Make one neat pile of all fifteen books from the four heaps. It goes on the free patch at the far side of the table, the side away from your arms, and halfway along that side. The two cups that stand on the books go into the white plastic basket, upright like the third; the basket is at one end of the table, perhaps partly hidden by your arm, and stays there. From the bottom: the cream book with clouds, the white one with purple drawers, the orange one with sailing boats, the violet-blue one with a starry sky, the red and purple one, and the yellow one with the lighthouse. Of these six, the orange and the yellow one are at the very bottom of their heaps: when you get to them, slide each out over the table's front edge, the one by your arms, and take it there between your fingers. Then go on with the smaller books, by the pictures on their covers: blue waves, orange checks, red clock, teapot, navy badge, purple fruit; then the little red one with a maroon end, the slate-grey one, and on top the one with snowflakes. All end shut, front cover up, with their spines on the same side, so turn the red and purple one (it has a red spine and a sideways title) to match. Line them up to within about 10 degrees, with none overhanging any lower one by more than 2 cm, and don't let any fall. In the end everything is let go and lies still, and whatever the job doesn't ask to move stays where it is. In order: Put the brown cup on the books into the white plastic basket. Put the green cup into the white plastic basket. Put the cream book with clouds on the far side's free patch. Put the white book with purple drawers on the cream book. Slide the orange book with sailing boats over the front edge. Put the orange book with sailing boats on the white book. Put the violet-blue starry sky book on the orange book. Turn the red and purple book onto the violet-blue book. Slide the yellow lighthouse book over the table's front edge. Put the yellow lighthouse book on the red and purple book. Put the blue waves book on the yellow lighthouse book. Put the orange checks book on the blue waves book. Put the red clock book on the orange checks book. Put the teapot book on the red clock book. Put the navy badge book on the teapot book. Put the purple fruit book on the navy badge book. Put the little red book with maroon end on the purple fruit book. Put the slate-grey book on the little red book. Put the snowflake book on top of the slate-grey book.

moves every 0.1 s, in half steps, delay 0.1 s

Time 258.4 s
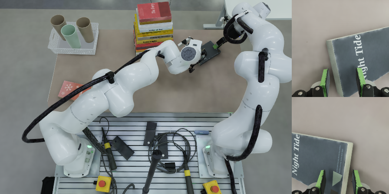C567 R614786465446584491565549558046e620683364 L584786444533581548578448535045e468708349

R484498492 L515496510
R491500495 L509500505
R493502495 L507502503
R491500495 L507498505
R486500492 L511496504
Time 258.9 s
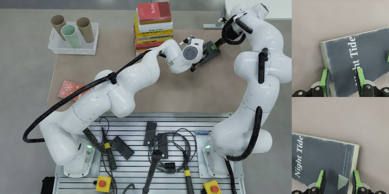C567 R612786463446584491565548558046e619682363 L586785446532582548578448535045e469711349

R483500489 L513496505
R483500489 L513496505
R483498489 L511496504
R483498489 L511496504
R483498489 L511496504
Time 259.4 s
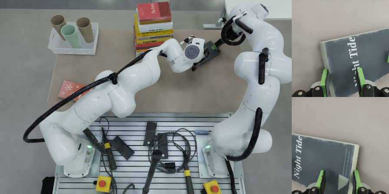C567 R612786463447584493566547559046e619680362 L586785446531582547579450536045e469712350

R483498489 L511496504
R483498489 L511496504
R483498489 L511496504
R483498489 L511494504
R483498489 L511496504
R483498489 L511496504
R483498489 L511496504
R483498489 L511496504
R483498489 L511494504
R481492488 L513490505
R478488485 L515484506
R478466485 L515464506
R478450485 L513446505502504494500
R475430486494498504500 L511426504502504494500
R473424485494498504500 L509420504
R469428486494498504500 L507424505
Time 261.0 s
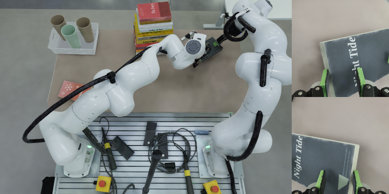C567 R612773464447585494567546559046e618677358 L586773446531582547579450535045e467708349

R466432487494498504500 L504428506
R458432488494500504500 L495428509501504496500
R453426488494502504500 L487422510502506494500
R445410487494502504500 L481408510502508494500
R442402488493502506500 L479400511502508494500
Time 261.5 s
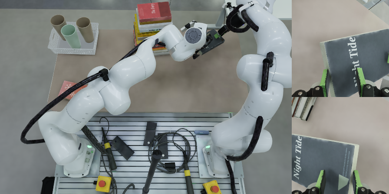C567 R607754464447585496569546557046e617673354 L581754448532582547580450533045e463699348

R440396489493502506500 L479396511501508496500
R442398490493502506500 L479398511500508494500
R441398492494502504500 L478398513500508494500
R439396491494502504500 L478398513502508494500
R439396491494504504500 L479398511501508496500
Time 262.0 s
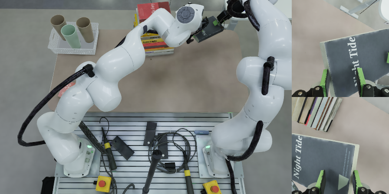C567 R599731465446584497570546554046e615671350 L572730450534582545581450530045e455688347

R439396491493504506500 L479400511501508496500
R431404495495504507500 L471408514502510494500
R424414496493504506500 L464418516500510494500
R420436497494504504500 L462440515500512494500
R422450497494504504500 L464454516502512494500
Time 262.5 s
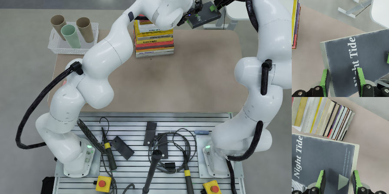C567 R586706467445584500573548548046e613671351 L558705454537583542583450524046e447681347

R422464496496506505500 L464470514502512494500
R418470496496506505500 L460474515502512494500
R413478498496508505500 L455482517500512494500
R413484498496508505500 L457488516500512494500
R415492499496508505500 L457496516502512494500
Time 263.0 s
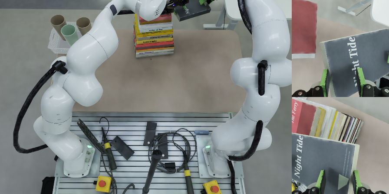C567 R573700469445583504576549542046e609671351 L543699458540583539585450518046e438675346

R413496496498506506500 L458500514502512494500
R413500498498506506500 L458502514500512494500
R413502498498508506500 L458502514500512494500
R413502498497508503500 L458502514500512494500
R413502498497508503500 L459502512502512494500
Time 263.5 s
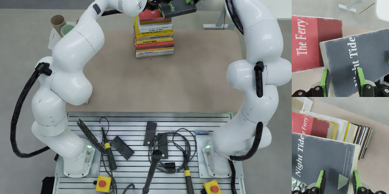C567 R556701471444582508579550536046e605670350 L526701462544583535586450511046e429669343

R412500500499508504500 L460502515502512494500
R412502500498508506500 L460502515500512494500
R412502500498508506500 L461502513500514494500
R415502499499508504500 L465500512500512494500
R439500498 L490498505500508494500
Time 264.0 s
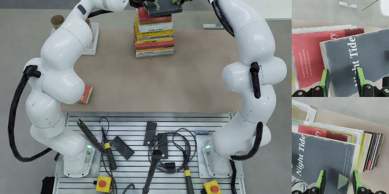C567 R538703473444582513581551528046e600670350 L507703467547583531587450502046e422667342

R448504497499504504500 L499502504500508494500
R449506498498504506500 L501504503502508494500
R441508498 L492506505502506494500
R448506497 L499502502500506494500
R464506494 L516504498500504494500
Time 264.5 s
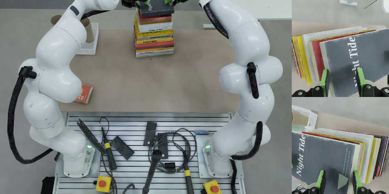C567 R532705473444582515582551525046e598671350 L500705469548583529587450499046e420666342

R470510495499500504500 L522508498500504494500
R472512495 L524510499
R470510495 L522508498
R471508493 L523506496
R471508493 L523508496
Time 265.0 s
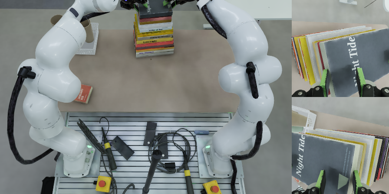C567 R530709474445582515582551525046e597671350 L499709470549582529586449498045e419666342

R471504491 L524506494
R473500492 L526502495
R472500494 L525502497
R472500494 L525502497
R472500494 L525502497
R472500494 L525502497
R472500494 L525502497
R472500494 L525502497
R472500494 L525502497
R472500494 L525502497
R472500494 L525502497
R472500494 L525502497
R472500494 L525502497
R472500494 L525502497
R487502495 L510502495
R503502499 L495504496
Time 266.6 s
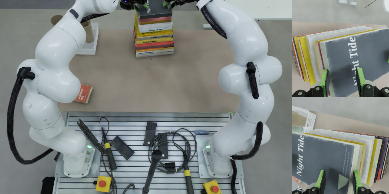C567 R530709474444582515582551525046e598671349 L499709470550582529586449498045e418665341

R513490501 L485490494
R525476503 L475476497
R508452495500502500500 L473448492
R489440485 L473438485500504500500
R461462468496504499500 L463458473497506501500
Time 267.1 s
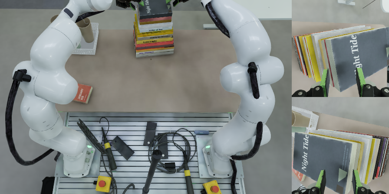C567 R531701473442580515581553525046e598670348 L493701468551581529585448497045e416663337

R453488460496504499500 L451486466497506501500
R448508458496504499500 L445504464498506499500
R448504458499506497500 L449502461499506497500
R450500457499506497500 L449498461498506499500
R450502457498506499500 L448498463498506499500
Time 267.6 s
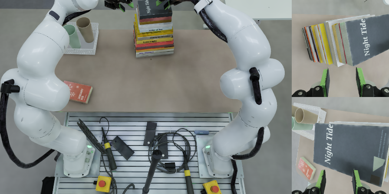C567 R518699462444581515582553520046e596667342 L479699458551582525585448494045e411660328

R450504457498506499500 L449498461498506499500
R451502460498506499500 L449500461498506499500
R448502458498506499500 L449502461498506499500
R449506459 L450502463498506499500
R451510460498506499500 L450506463498506499500
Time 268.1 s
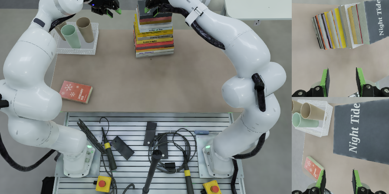C567 R504699450444581516583554516046e595664335 L465700449552583521586449492045e406658318

R451510460498506499500 L448506463499506497500
R451512460498506499500 L450510463499506497500
R449516459498506499500 L450512463498506499500
R451520460498506499500 L452516464498506499500
R451520460498506499500 L452518464498506499500
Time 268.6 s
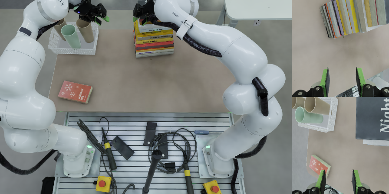C567 R491702440445582517583554511046e593663330 L452703440553583517585448489045e403657310

R454522463 L452522464
R454526463498506499500 L454522465498506499500
R454530463498506499500 L453526467498506499500
R454530463500506500500 L452528469498506499500
R455532466 L455530467
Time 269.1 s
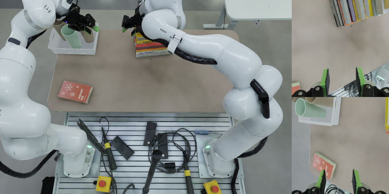C567 R477710428445582517584555506046e591662327 L438710430553584513584448487045e400657302

R455534466498504499500 L457532466500506500500
R457538466498506499500 L457534468
R457538468 L457538473499504502500
R457542468500506500500 L457538473499504502500
R457540468 L460536471500506500500
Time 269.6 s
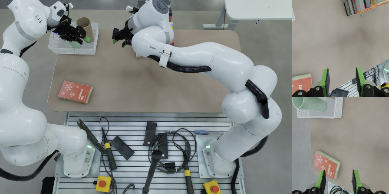C567 R466720418446582518584555503046e588663326 L426720422553584510585449485045e398658296

R458540471498504499500 L458536471
R456540470498504499500 L458538471498504499500
R456540470498506499500 L458538471500506500500
R455542467 L460538471
R457542468500504500500 L458536471500504500500
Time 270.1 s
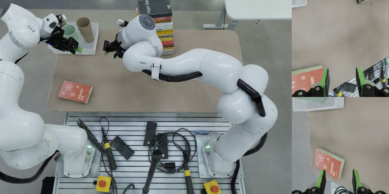C567 R454730409447582519584555499046e583665328 L415731414554584507584448482045e397659293

R458540471499506502500 L458536471499504502500
R456540470 L457538473497506501500
R456540470498504499500 L459538473
R456540470 L457536473500504500500
R455538472500506500500 L457536473500504500500
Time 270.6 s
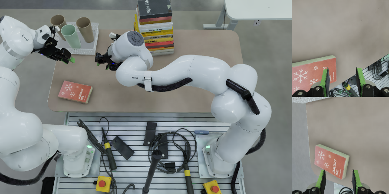C567 R443741400447582519583555496046e577668329 L403741406553585503584449481045e396659291

R455540472500506500500 L457536473500504500500
R454540469500506500500 L457538473500506500500
R453540471 L457540473
R455540472500504500500 L456540474499504502500
R456540470498506499500 L454538474499504502500
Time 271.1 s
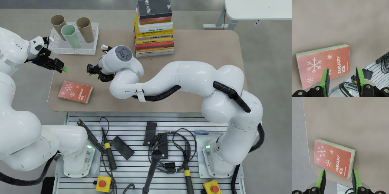C567 R432752391447582520583555492046e569672330 L392752398553585501583449478045e396659290

R457538473 L458536475500504500500
R472522485 L475522488
R476520491499504502500 L478520489500504500500
R478518489 L476518489
R473526481 L472522485
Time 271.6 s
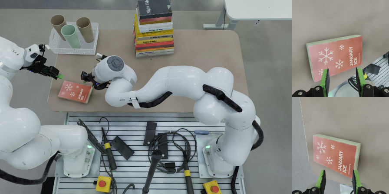C567 R424759385447582520582556489046e563676330 L385759393552585498583449477045e395659291

R478518489 L480514490
R486510499 L487510495500502500500
R486510497501504498500 L488510498
R487514490 L486510497
R487510495 L486506497
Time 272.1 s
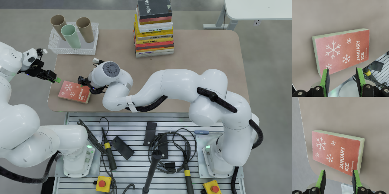C567 R420762382447582521582556488046e560679330 L381762390552585498582449476045e395659293

R492508499 L489506496500502500500
R490510498 L489508496
R488512493 L489508496
R490506498 L492504499
R497502503 L496500500
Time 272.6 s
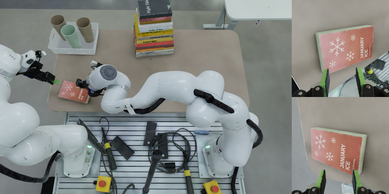C567 R418765380448583521582555487046e557680329 L379764389552585497582448476045e394659294

R500500504
L499498504
L499498504
L499498504
hold
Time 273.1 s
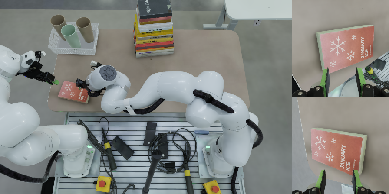C567 R418765380448583521582555487046e557681329 L379764389552585497582449476045e394659295

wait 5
R499512502 L500512500
R499522504 L501524503
R498544506 L502546505
R498554506499500502500 L506556507
R499560504 L507562505502502501500
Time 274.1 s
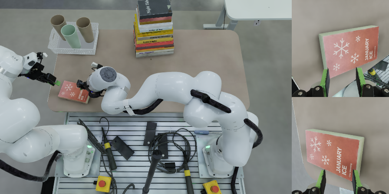C567 R418773381448583521583555487046e555683330 L379772390552585497582448476045e394658299

R499554504 L506558502
R499530502 L502536501
R497526501 L502528501
R496526499 L502526501
R496528500 L503532499
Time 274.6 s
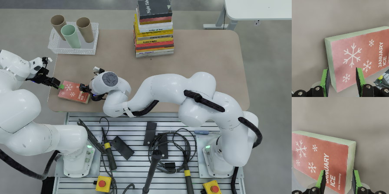C567 R418783381448583521583555487046e551688332 L380782390552585497582449475045e393658305

R488514504 L511518500
R485498505 L516502498
R483496504 L519498496
R487498501 L516500493
R489498502 L515500495
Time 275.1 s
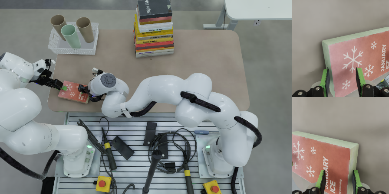C567 R415785382448583521582555487046e549690332 L383784389552585497582449474045e393658306

R489494502 L516500493
R484492502 L521498491
R484492502 L521498491
R484492502 L521498491
R487492501 L523498492
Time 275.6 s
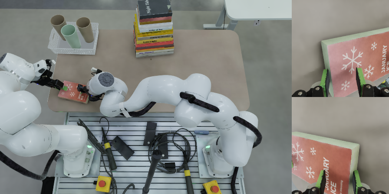C567 R414785382450584521583553487046e548691332 L383785389551586498583451475045e394658304

R487492501 L523498492
R487492501 L523498492
R487492501 L523498492
R487492501 L523498492
R487492501 L523498492
R487492501 L523498492
R487492501 L523498492
R487492501 L523498492
R487492501 L523498492
R487492501 L523498492
R485484501501500509500 L523492492
R484476502502500511500 L525484490
R493460508503498514500 L534470496
R499448513504498512500 L543460500496500494500
R515438523503496510500 L557452509496498494500
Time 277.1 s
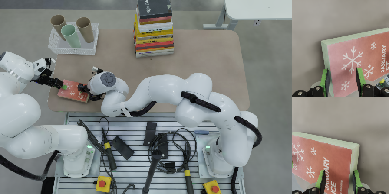C567 R416781384446582522581557487046e552688333 L384780391550586499584451475045e394658300

R521438530502494507500 L565450515496498494500
R536426540500494506500 L579438524496498494500
R543416545500494506500 L587430530497498492500
R547410546502494507500 L593422532497498492500
R547412546502494507500 L591422531498496493500
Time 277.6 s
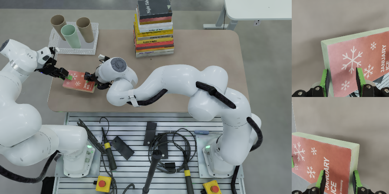C567 R429764395445581520582557491046e564678335 L398764400551586501584450478046e395658295

R545414545502492507500 L591424531497496492500
R545414545500492506500 L590422533497496492500
R543414545500494506500 L590422533497498492500
R543416545502494507500 L589422535498498495500
R544416543502492505500 L590422533497498492500
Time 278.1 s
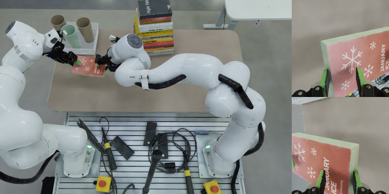C567 R446745408444581518582557495046e577669334 L414744411552585505584449482046e396658294

R544416543502492505500 L589422535497498492500
R542416542500492506500 L589422535498496495500
R540418541500494506500 L589422537498496495500
R540418541500492506500 L589422537498496495500
R538416540502492505500 L588422539498498493500
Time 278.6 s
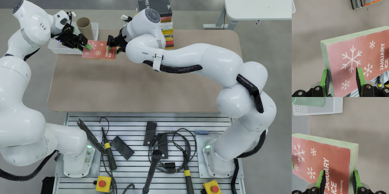C567 R463725421444581515582557500046e586665332 L431725423553584507584448487046e398658299

R540416541502492507500 L590420539498496495500
R539418539500494504500 L589420537498496493500
R535422537500492506500 L585424535498498495500
R532426538500492504500 L583428534498498495500
R526438534500494506500 L576440530498498495500
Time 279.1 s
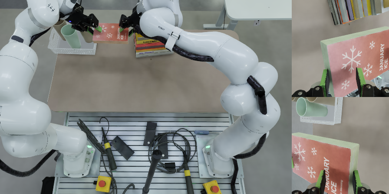C567 R479706434443581513582557505046e591664332 L447706434554584510584447490046e401657308

R520448531500494506500 L571448528500496496500
R517458528502494507500 L570458525500496496500
R522460532502494507500 L573460528500496496500
R524466533500494504500 L576468532500498496500
R524470533500492506500 L578472532500498494500
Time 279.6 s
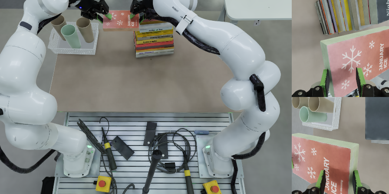C567 R492697444443581512582556508046e593665337 L460697443554583512584446493046e405658317

R526478534500492506500 L578478532500496494500
R526482534500492506500 L579480533500496494500
R527486536500492506500 L579486535500496496500
R527490536500492506500 L578490537500496496500
R527494536502492507500 L578494537501496496500
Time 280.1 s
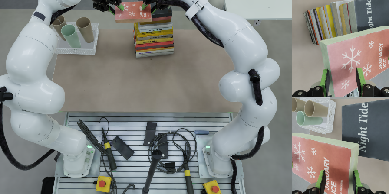C567 R506695455443581509582556512046e594668344 L474695453555582515583445496046e409660328

R525494535502494505500 L577494534501496496500
R525492535500494506500 L575494533501496496500
R525494535500492506500 L577494534500496496500
R527494536500492506500 L578494537502496494500
R524494533500492506500 L574494535501496496500
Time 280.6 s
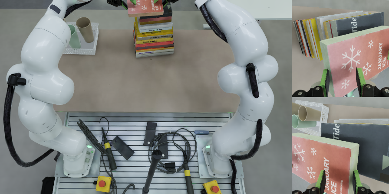C567 R521696466443582507582556515046e596673352 L489696463555582517583444499046e415663338

R502490516500494506500 L553492518
R495494513500494506500 L546496514501498496500
R494498510502496507500 L544500513
R501502515500496506500 L552504516501498496500
R496500511500496506500 L546502514
